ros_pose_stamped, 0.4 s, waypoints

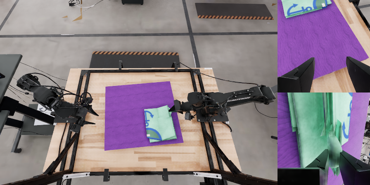R -16 -190 141, -7 79 -61, -6 61 79, 12. L -92 247 245, -18 -69 -70, -97 25 0, 39. Camera -253 8 928, 42 0 -91, -1 -100 -1
right_pose: {position: {x: -0.0163, y: -0.1902, z: 0.1409}, orientation: {x: 0.040, y: -0.897, z: -0.440, w: 0.017}}
right_gripper: {position: 0.0117}
left_pose: {position: {x: -0.0915, y: 0.2470, z: 0.2452}, orientation: {x: 0.563, y: -0.729, z: 0.237, w: 0.309}}
left_gripper: {position: 0.0393}

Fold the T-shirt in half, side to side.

right_pose: {position: {x: -0.0165, y: -0.1911, z: 0.1387}, orientation: {x: 0.040, y: -0.896, z: -0.442, w: 0.017}}
right_gripper: {position: 0.0000}
left_pose: {position: {x: -0.0917, y: 0.2469, z: 0.2451}, orientation: {x: 0.563, y: -0.728, z: 0.240, w: 0.308}}
left_gripper: {position: 0.0396}
